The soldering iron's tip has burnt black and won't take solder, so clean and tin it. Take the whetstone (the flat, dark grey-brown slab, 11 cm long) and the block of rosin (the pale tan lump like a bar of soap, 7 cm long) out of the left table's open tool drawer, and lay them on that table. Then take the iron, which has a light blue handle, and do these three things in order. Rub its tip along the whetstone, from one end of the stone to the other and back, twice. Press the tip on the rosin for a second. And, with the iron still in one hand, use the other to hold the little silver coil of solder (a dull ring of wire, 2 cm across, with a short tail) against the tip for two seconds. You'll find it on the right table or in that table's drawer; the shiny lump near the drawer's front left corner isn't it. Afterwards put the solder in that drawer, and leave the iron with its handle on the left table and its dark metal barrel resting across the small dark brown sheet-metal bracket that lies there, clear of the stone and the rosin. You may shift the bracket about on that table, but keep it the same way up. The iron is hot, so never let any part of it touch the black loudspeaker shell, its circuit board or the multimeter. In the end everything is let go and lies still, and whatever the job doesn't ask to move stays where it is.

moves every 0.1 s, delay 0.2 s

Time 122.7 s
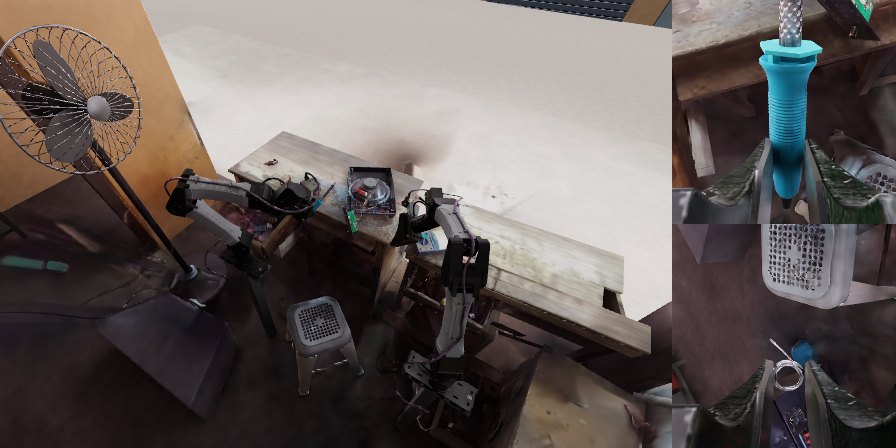C547 R558717423432570521573561531018 L481703453554552566574508433018

R543499486511491489490 L441531520486493524490
R546499485511491488490 L442528519485493522490
R546497485512490488490 L446528516483495521490
R545497485513489488490 L450529513481496520490
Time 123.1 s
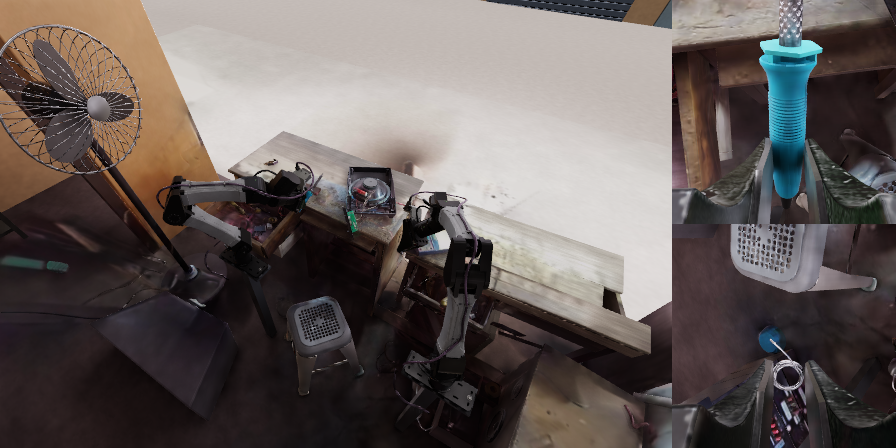C547 R566721419436575519574551544018 L470702467542556572584506446018

R545498484512489488490 L453531512479497519490
R545498485512489487490 L458533510478498517490
R544498485512489487490 L462536509476499516490
R544498485512489487490 L466538508476499514490
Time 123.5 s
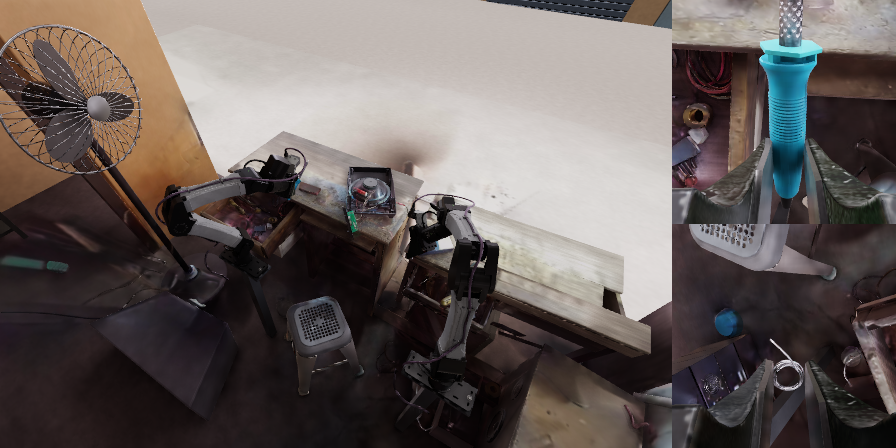C547 R574724415442579518572540557018 L459700481529559576591506460018

R544499486512489488490 L470537509476499511490
R545499487513489487490 L474536509476499508490
R537496493511492490490 L484533498478502506490
R536496495512492490490 L487531499479502505490
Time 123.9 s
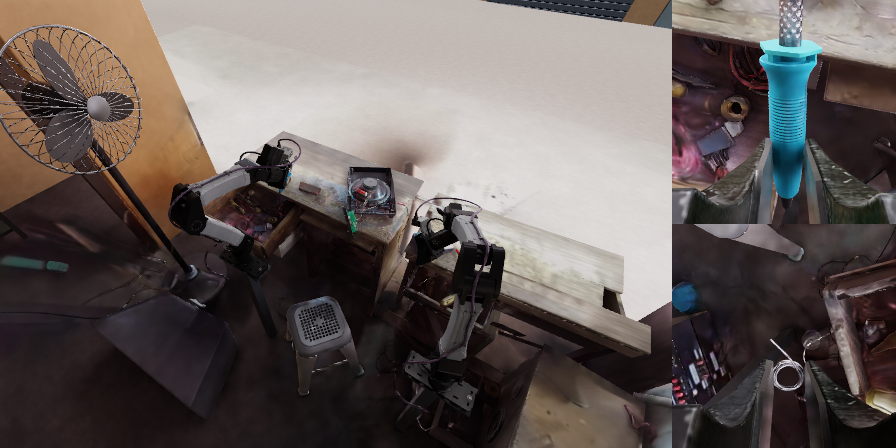C547 R581727409446583517568531567018 L450702492519565574595508469018

R537497498513492490490 L487531503479501503490
R540501495513492489490 L482532512478498503490
R536497499511494491490 L486532502478500503490
R534499501511495491490 L488532501478500502490
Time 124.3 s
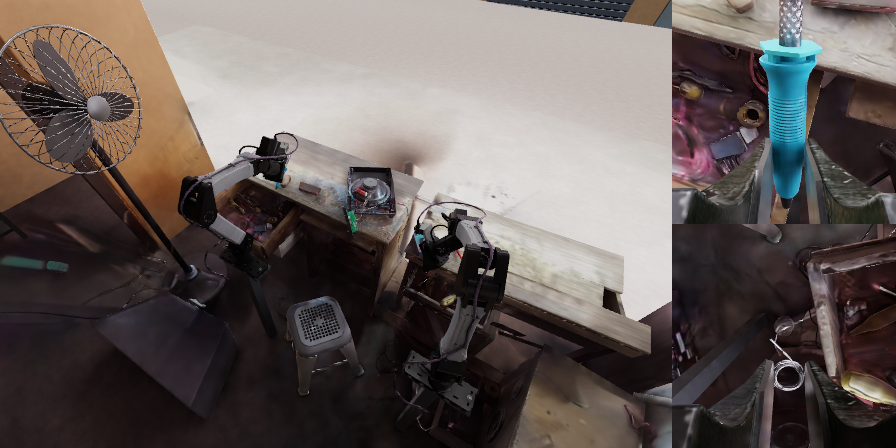C547 R586730406450585517563522575018 L445703503513567573597507476018

R534501501512494491490 L488532503478499500490
R536505498511494490490 L484534510477496500490
R533500501510496492490 L488535500478499500490
R532501504511497492490 L489535498478499500490
